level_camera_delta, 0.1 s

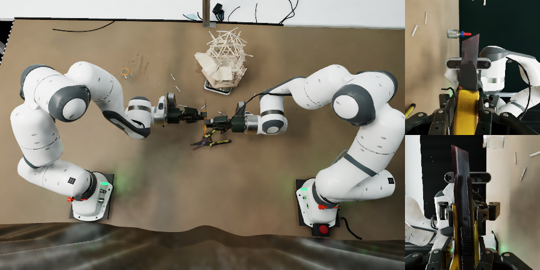R 7 1113 432, -100 0 3, 0 100 0, 41. L -4 1114 469, 100 0 -2, 0 -100 0, 36. Camera 1273, -1 95 32, 100 1 0

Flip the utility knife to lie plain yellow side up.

R500500500500500500522 L499500500500500500464
